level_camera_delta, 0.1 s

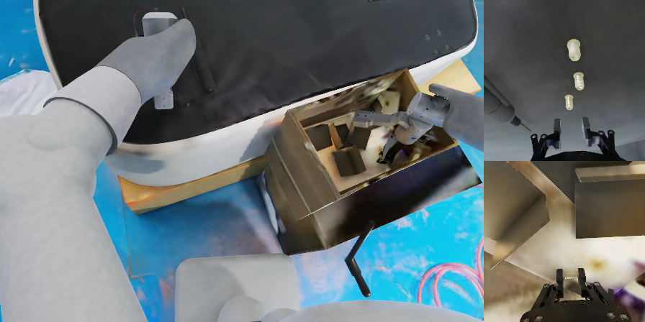R 581 780 336, 14 99 -8, 42 1 91, 19. L -109 626 545, -16 74 65, -98 -3 -21, 28. Camera 1486, 16 92 35, 99 -17 0

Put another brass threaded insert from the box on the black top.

R499473505501500500481 L500500500500500500499
